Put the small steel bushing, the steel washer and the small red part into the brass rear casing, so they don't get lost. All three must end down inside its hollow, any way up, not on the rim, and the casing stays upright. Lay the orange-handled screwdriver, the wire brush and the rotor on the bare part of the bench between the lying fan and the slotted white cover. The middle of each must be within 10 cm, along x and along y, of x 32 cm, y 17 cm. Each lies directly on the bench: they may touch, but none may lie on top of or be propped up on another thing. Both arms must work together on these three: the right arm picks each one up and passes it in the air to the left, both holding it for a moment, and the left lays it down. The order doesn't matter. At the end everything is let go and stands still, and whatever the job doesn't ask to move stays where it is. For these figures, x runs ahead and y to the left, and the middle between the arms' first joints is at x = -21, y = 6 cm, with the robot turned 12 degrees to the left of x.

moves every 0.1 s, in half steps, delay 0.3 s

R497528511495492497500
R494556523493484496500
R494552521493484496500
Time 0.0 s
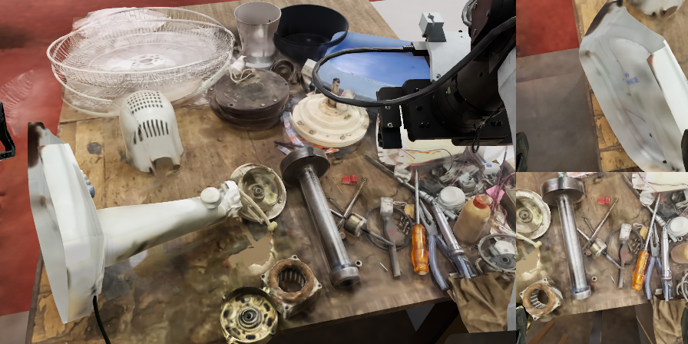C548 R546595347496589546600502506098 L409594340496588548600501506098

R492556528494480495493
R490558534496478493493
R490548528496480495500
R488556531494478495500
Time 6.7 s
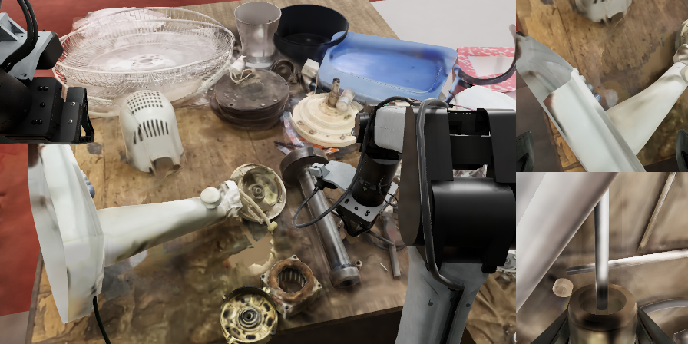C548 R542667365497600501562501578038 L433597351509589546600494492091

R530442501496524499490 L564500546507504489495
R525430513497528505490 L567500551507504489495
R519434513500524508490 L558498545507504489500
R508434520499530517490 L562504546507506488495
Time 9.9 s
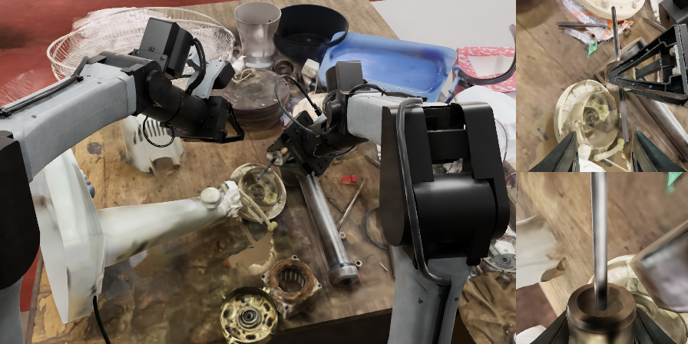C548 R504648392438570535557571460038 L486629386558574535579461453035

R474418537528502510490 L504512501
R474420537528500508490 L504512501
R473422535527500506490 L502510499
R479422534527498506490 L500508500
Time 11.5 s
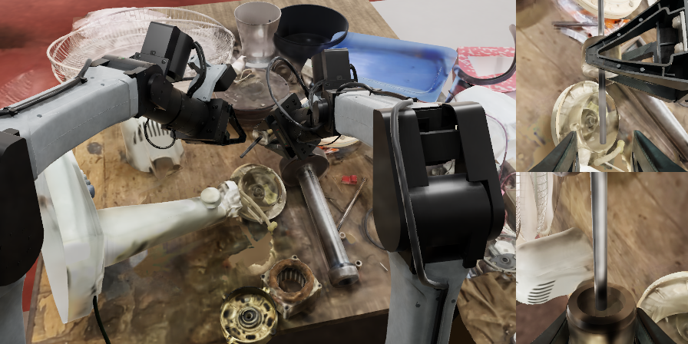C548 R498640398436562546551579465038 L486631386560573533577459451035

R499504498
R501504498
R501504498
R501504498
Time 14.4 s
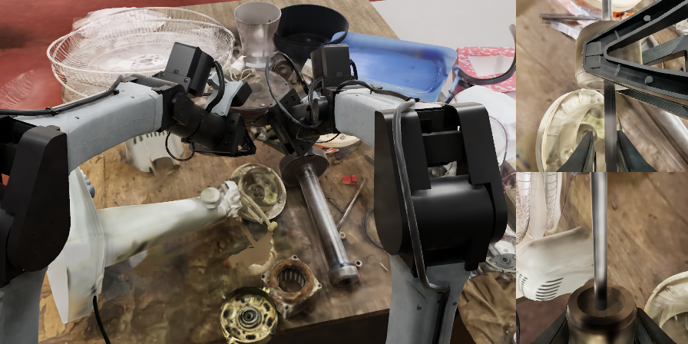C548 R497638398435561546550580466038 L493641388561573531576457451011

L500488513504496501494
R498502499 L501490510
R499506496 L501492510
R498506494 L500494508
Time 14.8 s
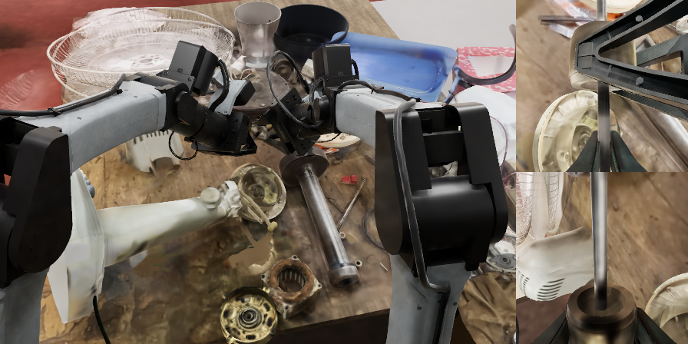C548 R497637399435560547550580467038 L494640389560574532577459451008

R498506494 L500494508
R498508494 L500494508
R498508494 L500494508
R500508494 L502494508
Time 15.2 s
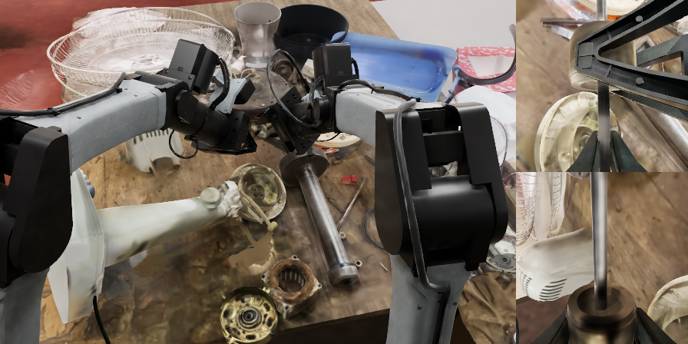C548 R497637399435559547550580467038 L494640389559574532577459452008

R500508494 L502494506
R498508494 L500494506
R498506494 L500494506
R498506494 L500494506
R498506494 L500494506
R498506494 L500496506
R498506494 L500496506
R498506494496498499520 L500496506
R498506494496498499520 L500496506
R498506494496498501518 L500494506
R506500507 L506488492501508498494
R510496514506504498500 L516484483501512496494
R512498513506504498500 L517484480501514496494
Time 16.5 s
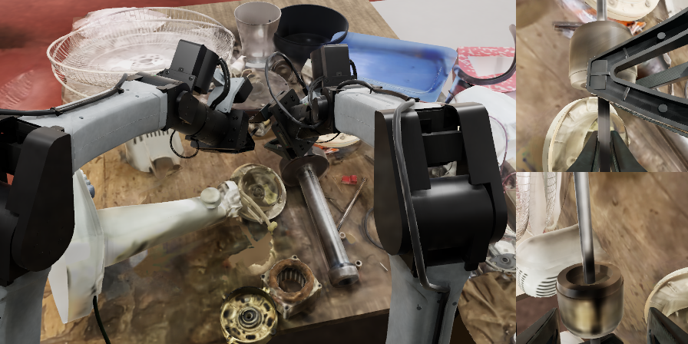C548 R496638397434561544550580466056 L492641392556574536581461456008

R510498514506504498500 L517486480501514496494
R510498512506504498500 L511486482501512498494
R528482496 L506488486499508498494
R548468479 L503490489
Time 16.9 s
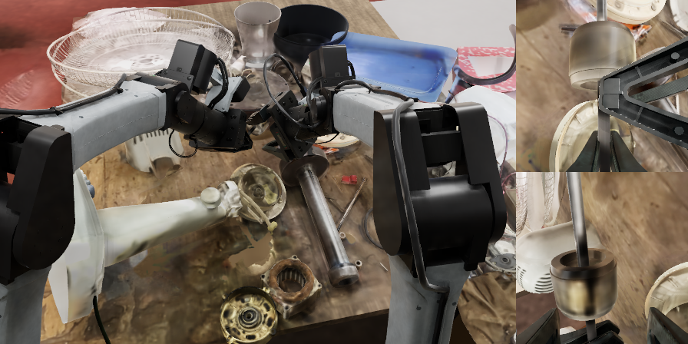C548 R495638397433561543550580466056 L492641392556574536580461456008

R547470475 L500490492
R557482462496498493500 L484496511506504505494
R560506451490492488500 L469504528509508508494
R548522452486492488500 L471504530511508507494
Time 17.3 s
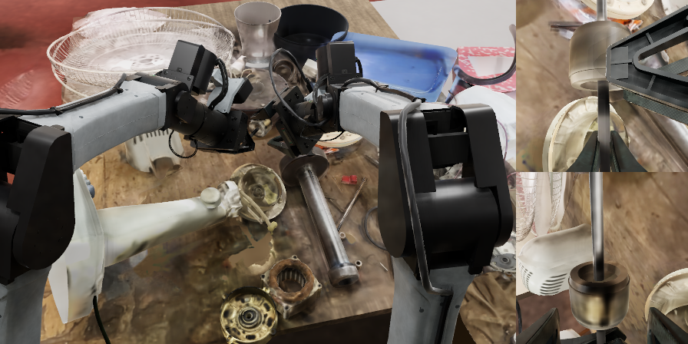C548 R500634398435559547550581468056 L493641391559574534578459453008

R558530451485490484500 L460524535509510510494
R563532452485488479500 L452552533507512515494
R548524458488488483500 L463562524500510515494
R556522462490488480500 L462572518500512515494
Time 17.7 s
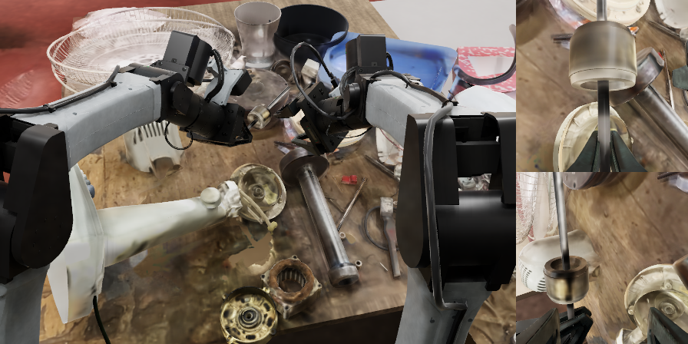C548 R509632394438563547555578468056 L491637393559572536576464447008

R561528461489486476500 L460574514501514516494
R569536458487486471496 L458576513505516517494
R577546458484486467500 L455580509505516517494
R572556455481486466500 L456584501506516519494
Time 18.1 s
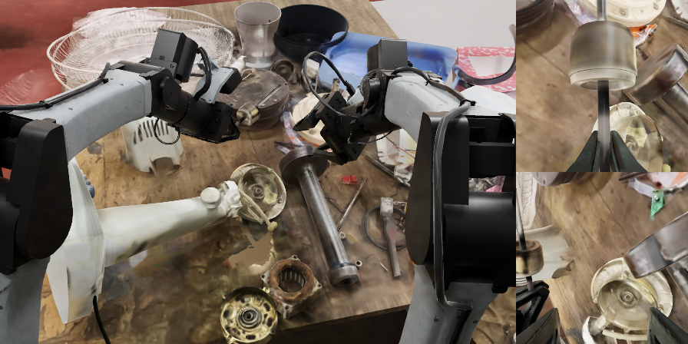C548 R518635390442570542563571469056 L485640397557574536575471440008

R568564455479486466500 L462590493506516519494
R564570456478486467500 L468596483504516520494
R563572458478486467500 L471590481506516521494
R559570461478486467500 L473576485508514520494
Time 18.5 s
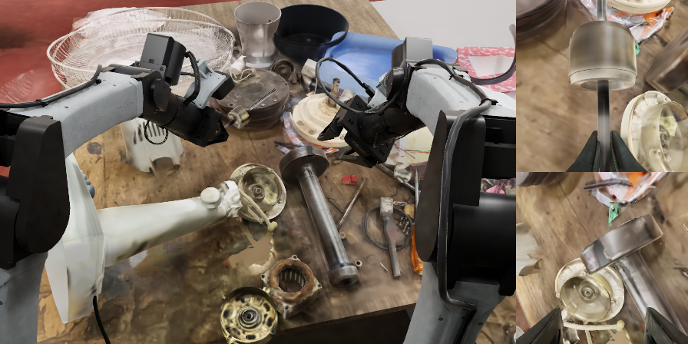C548 R530637386451578539575561472053 L480644399555575537571481432008

R558566464478486469500 L473564487512514519494
R554562465478488469494 L474554489512512519494
R554560465478488469494 L476548489512510517494
R550558466478488467500 L476536490508504512494
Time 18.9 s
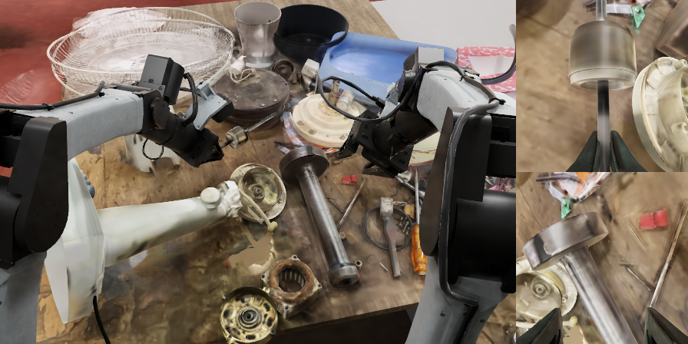C548 R539643382462587533585546475053 L477653396553578534565489425008

R548558465478488467500 L479528492505500509494
R544558466476490468500 L481518493502496506494
R542556465476490470500 L484512496501496504494
R529550466477494478500 L484510496501494504494
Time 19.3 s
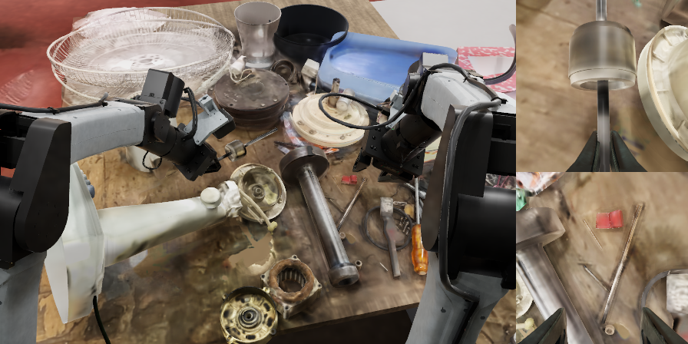C548 R546648380475593528593531480048 L476659394550579534560496420008

R524548468477494478500 L484510496501494504494
R521548466477494480500 L484510494499494502494
R519548467477494480500 L484510494499494502494
R515548466478494482495 L486508494499494502494
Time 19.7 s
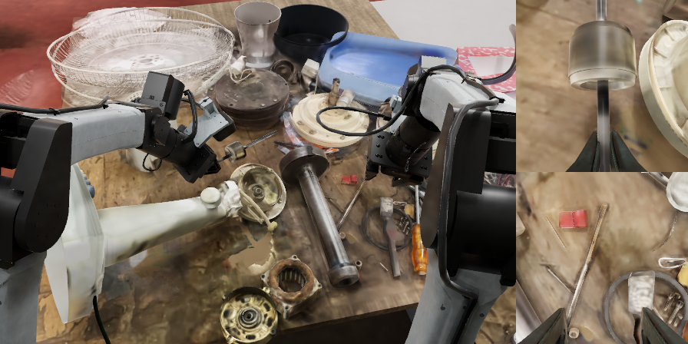C548 R552651379488596524597517483048 L476659394550579535559498419008

R513550467476494482495 L489504499
R509550466477494486500 L494500502
R507550467479496492500
R507548467480498496500
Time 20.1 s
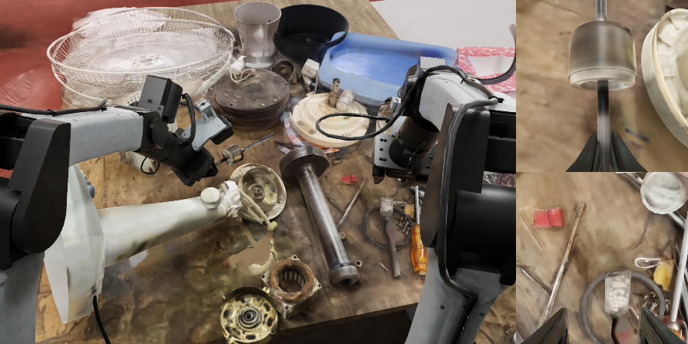C548 R556652378497597522599507485044 L474661393549580535560499420008

R503546470483500499500
R500542471483500499500
R498542471484502501500
R498538473484502501500
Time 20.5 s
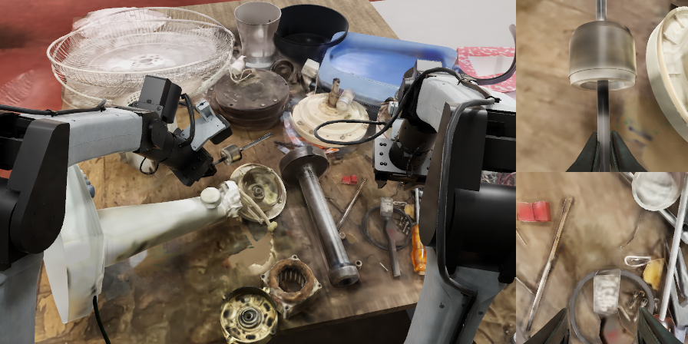C548 R557653378501598520599502488043 L474660394548580536561500421008

R498538473484502501500
R498538473484502501500
R499534475484502501500
R498524480488502502500
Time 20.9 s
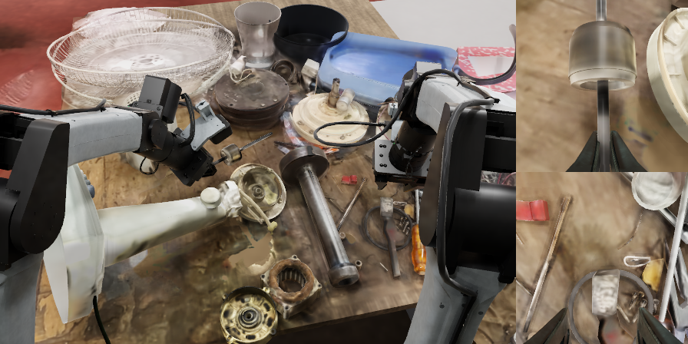C548 R557654377501598520599501488043 L474660394548580536561499421008

R498510488492502500500
R500500494
hold
hold
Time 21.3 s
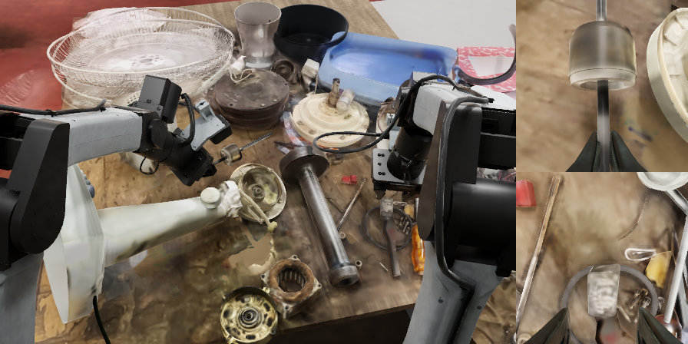C548 R557658375501599515599501488043 L474660394548580536561499421008

R499498502
R499496504
R499496504
R499496504
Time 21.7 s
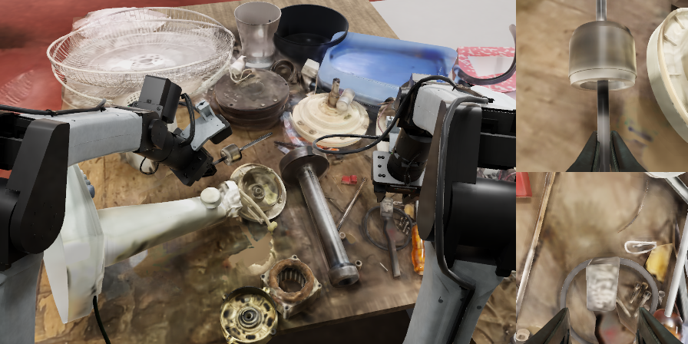C548 R557659374501599513599500488043 L474660394548580536561499421008

R500496506
R500496506
R499496504
hold
hold
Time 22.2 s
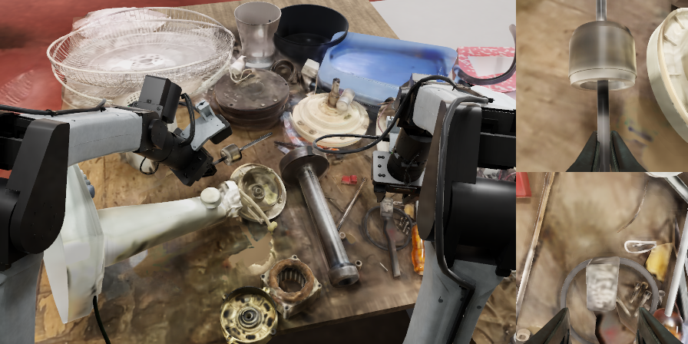C548 R557658374501599513599500487043 L474660394548580536561499421008

hold
R500522500504500501500 L499524498
R499542498508498500500 L499548498
R498556494506498500500 L499558498
R499552498 L500562500
R501540510508500500500 L501552504
R501540510506500500500 L501548504
